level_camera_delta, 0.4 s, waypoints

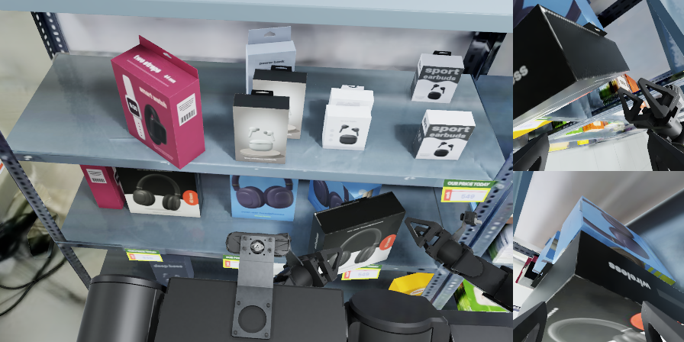R 391 912 609, -55 20 81, 57 80 19, 71. L 167 897 521, 70 18 69, 50 -81 -30, 71. Camera 1124, 0 76 65, 100 0 0

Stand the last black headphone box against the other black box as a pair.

R470488552503499502499 L483499561501500500501
